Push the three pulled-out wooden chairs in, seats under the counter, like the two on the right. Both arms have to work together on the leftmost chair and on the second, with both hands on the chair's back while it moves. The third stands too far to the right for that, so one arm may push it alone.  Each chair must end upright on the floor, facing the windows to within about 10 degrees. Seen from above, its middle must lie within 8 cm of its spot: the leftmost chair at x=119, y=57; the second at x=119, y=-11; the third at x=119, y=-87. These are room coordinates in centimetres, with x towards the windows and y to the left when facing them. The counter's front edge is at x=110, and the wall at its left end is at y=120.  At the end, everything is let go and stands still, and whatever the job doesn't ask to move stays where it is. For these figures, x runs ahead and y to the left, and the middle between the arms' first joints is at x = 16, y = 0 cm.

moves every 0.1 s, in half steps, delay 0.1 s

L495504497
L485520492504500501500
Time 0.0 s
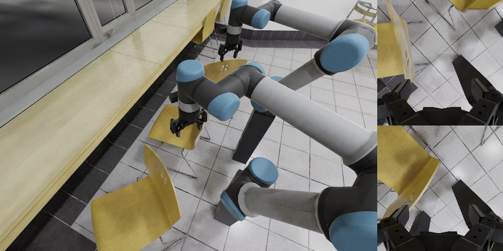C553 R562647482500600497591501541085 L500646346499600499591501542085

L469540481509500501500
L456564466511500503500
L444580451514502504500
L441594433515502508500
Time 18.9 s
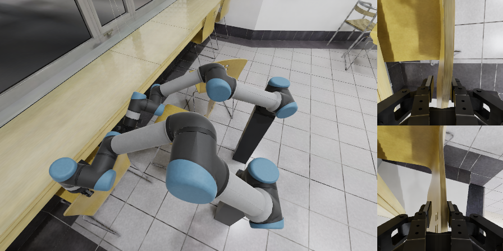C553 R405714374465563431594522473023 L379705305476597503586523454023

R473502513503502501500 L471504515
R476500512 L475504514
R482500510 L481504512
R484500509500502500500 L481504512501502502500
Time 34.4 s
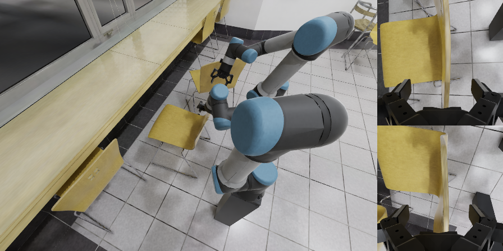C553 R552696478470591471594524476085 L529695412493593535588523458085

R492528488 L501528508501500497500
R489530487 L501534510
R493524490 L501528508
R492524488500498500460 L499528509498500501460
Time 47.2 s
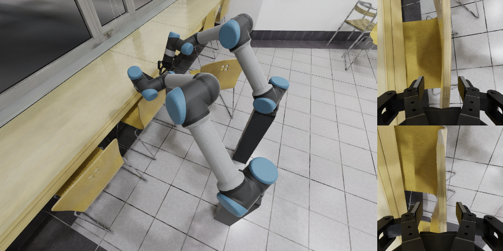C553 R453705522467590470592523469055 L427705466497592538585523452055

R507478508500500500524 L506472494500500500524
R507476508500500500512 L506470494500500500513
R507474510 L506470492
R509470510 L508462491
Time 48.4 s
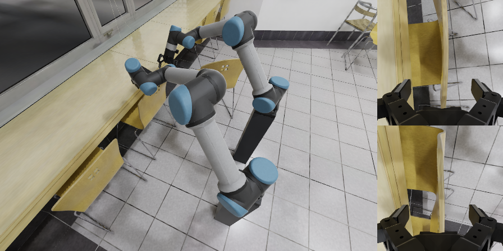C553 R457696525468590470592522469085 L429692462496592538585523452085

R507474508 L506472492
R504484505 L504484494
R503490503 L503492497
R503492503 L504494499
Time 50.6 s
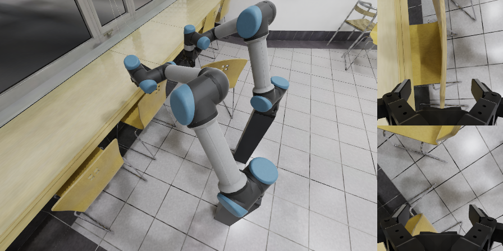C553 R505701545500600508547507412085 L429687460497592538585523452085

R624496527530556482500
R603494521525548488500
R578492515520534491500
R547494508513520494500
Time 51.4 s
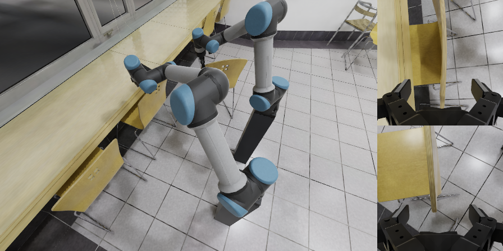C553 R531700550520595524510522403085 L429687460497592538585523452085

hold
R498510507
R495520512503500501500
R495530516
R496524514
R500528513
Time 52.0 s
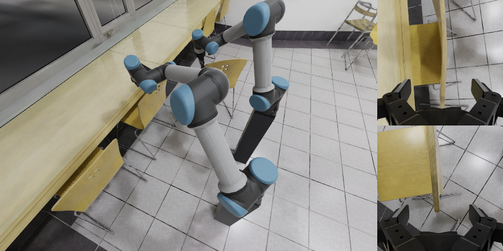C553 R531703552519595525510524403085 L429687460497592538585523452085

R502528512
R504534511
R505530509
R504532507500500500460
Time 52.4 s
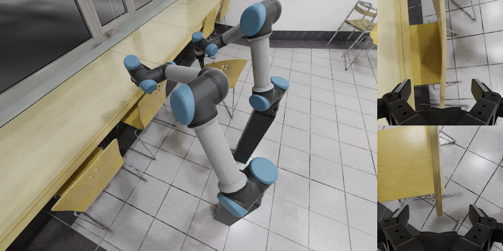C553 R531707554519595525510524403085 L429687460497592538585523452085

R506534506500500500460
R507538508500500500460
R508532506500500500475
R505520503498500501471
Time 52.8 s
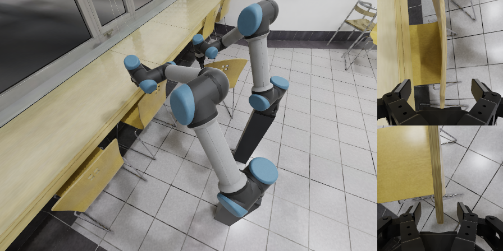C553 R532712556519595526510525404047 L429687460497592538585523452085

R504512499498500501480
R501508497497500499481
R499506498499500498494
R500504500
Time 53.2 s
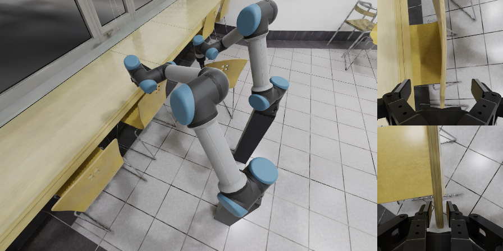C553 R532714556518595525510524403023 L429687460497592538585523452085

R500504500
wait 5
R501500496
R503500491500498500500
R508498480501496497500
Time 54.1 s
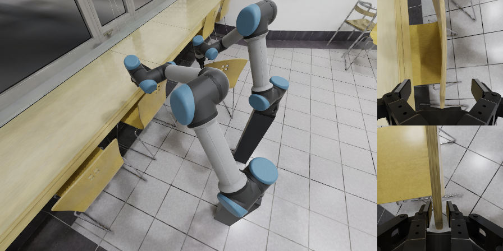C553 R532714556519595525510524403023 L429687460497592538585523452085

R513496475501494497500
R516494470501492496500
R516494470499492496500
R515494468501492496500
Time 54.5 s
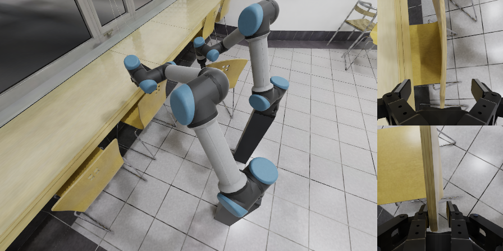C553 R534714552520594526514524404023 L429687460497592538585523452085

R515494468501494496500
R516494470501494497500
R516494472499494496500
R518494471501492496500
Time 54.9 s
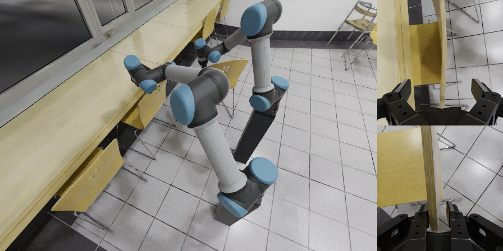C553 R537714547521594527518524405023 L429687460497592538585523452085

R517494469501492496500
R519494469501492496500
R519494469501492496500
R520494471501492496500
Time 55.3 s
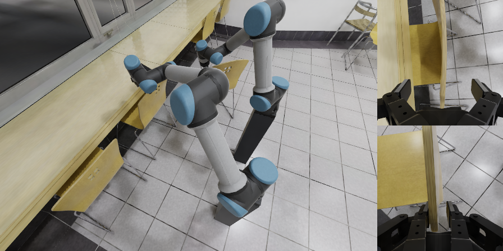C553 R540713542523593529523523406023 L429687460497592538585523452085

R519496473501494496500
R519496473501494496500
R521496472503494495500
R522494470503492495500
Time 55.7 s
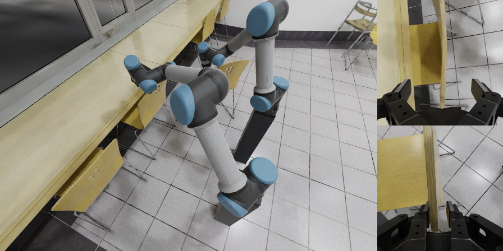C553 R543713537524592530528523407023 L429687460497592538585523452085

R522494472503492495500
R522496472501492496500
R522496472501492496500
R519496475501494496500
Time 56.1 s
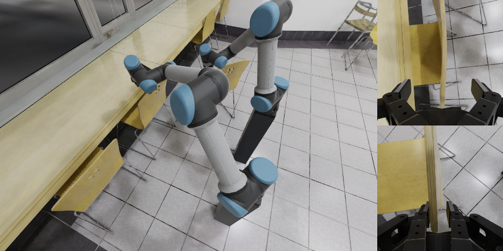C553 R547712533525591533533524409023 L429687460497592538585523452085

R521496474503494495500
R522496476503494495500
R525496473503492495500
R525496473503492495500
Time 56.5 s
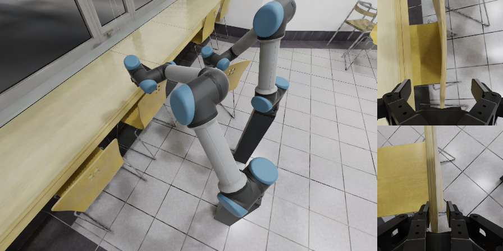C553 R551712529527590535537524410023 L429687460497592538585523452085

R525496473503492495500
R524496476503494495500
R522496478501494496500
R516496484
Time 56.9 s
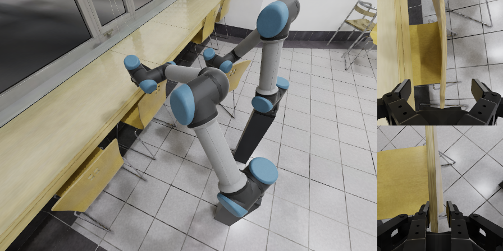C553 R555711524528588537542524412023 L429687460497592538585523452085

R514496485501496496500
R515498487
R518498484503496495500
R517498486
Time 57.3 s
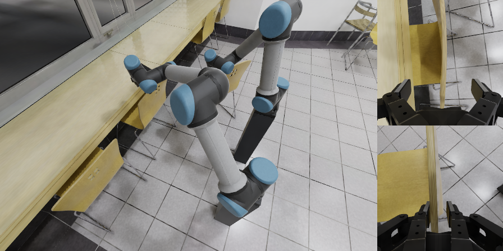C553 R557711522529588539544524413023 L429687460497592538585523452085

R515498487501496497500
R513498488501496497500
R513498488
R513498489501496497500
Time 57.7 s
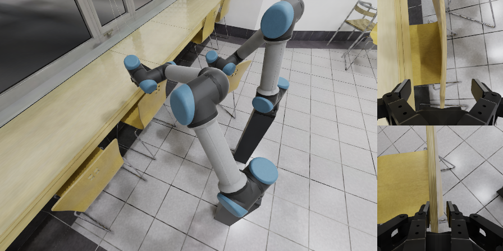C553 R559710520530587540546524415023 L429687460497592538585523452085

R512498490
R510498493
R508498491499498498500
R508500493
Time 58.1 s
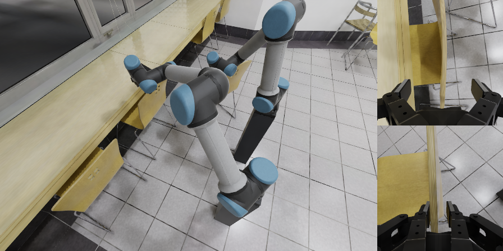C553 R561710519530586541548524415023 L429687460497592538585523452085

R508500493
R508500493501498497500
R508500493
R508500493
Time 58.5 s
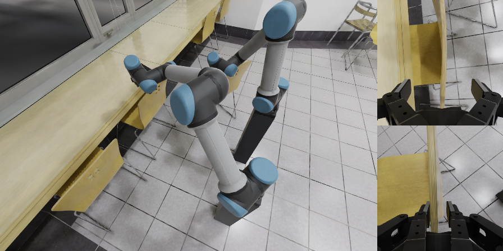C553 R562710518530586542549524416023 L429687460497592538585523452085

R508500493
R508500493
R508500493
R508500493499498498500
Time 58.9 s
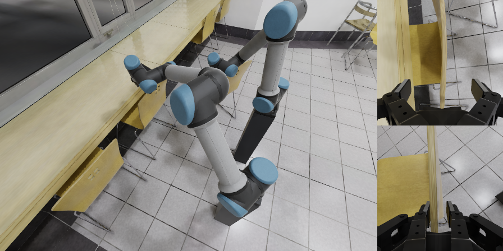C553 R562710518530585542549524416023 L429687460497592538585523452085

R508500493
R508500493
R508500493
R506500494
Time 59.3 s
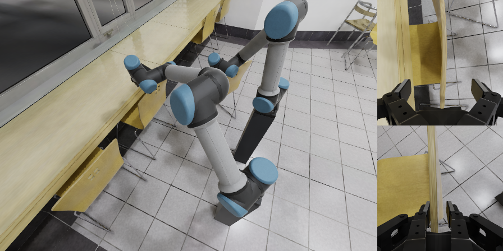C553 R563710517531585542550523417023 L429687460497592538585523452085

R504500494
R503500497
R503500497
R503500497
R503500497
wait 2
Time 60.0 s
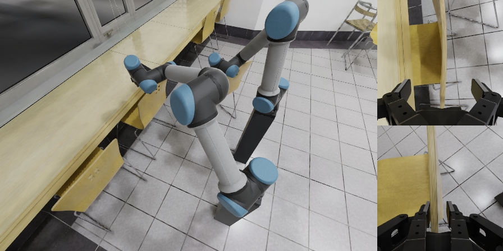C553 R564710517531585542550523417023 L429687460497592538585523452085

hold
R502500499500498500524
R504498501500498500524
R511492507500498500522
R517488513499498503510
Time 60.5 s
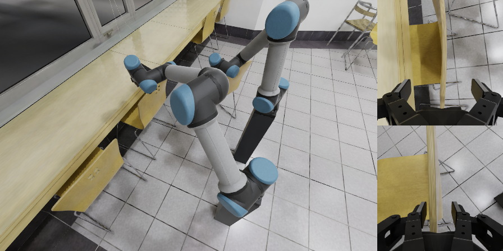C553 R565710517530585542551523417042 L429687460497592538585523452085

R523486518497498505500
R523488520497498505500
R523486520497498505500
R523486520499496504500
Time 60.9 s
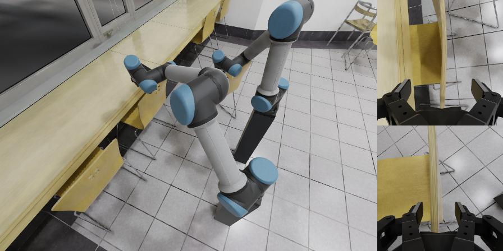C553 R569708519528587541552522417047 L429687460497592538585523452085

R523486520497496505500
R524488522499496504500
R524488522497498505500
R518490517
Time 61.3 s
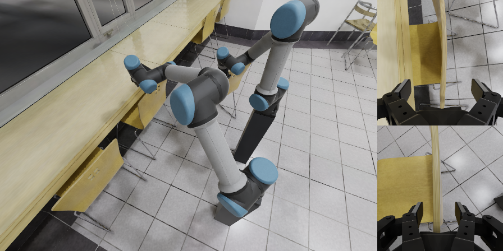C553 R573706522525588540553522418047 L429687460497592538585523452085

R518490517499498504500
R521490519499496504500
R526488521497496505500
R524490522497496505500
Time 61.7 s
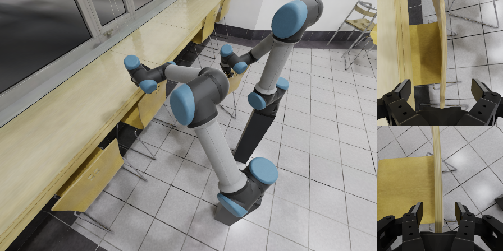C553 R577704525522589540554523419047 L429687460497592538585523452085

R524490522497498505500
R524490522497496505500
R526488521
R520492517499498504500
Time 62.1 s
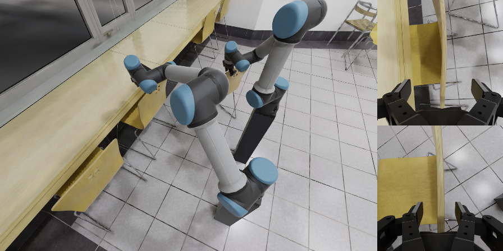C553 R581703529518591538555522420047 L429687460497592538585523452085

R520494517499498504500
R521494519497496505500
R524494524497496505500
R524494524
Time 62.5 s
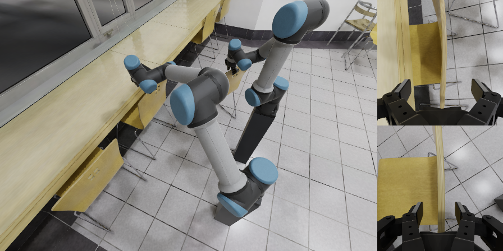C553 R585702531515592537556522420047 L429687460497592538585523452085

R526494523499498504500
R526494521499496504500
R526494523497496505500
R521496519
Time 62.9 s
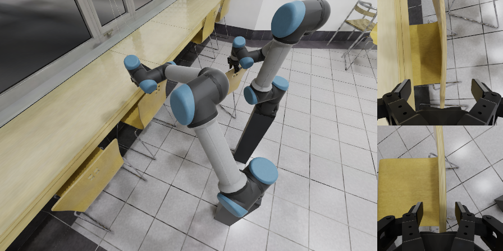C553 R590701535512593535557523421047 L429687460497592538585523452085

R521496519499498504500
R521498520499496504500
R525498526497496505500
R525500526497496505500
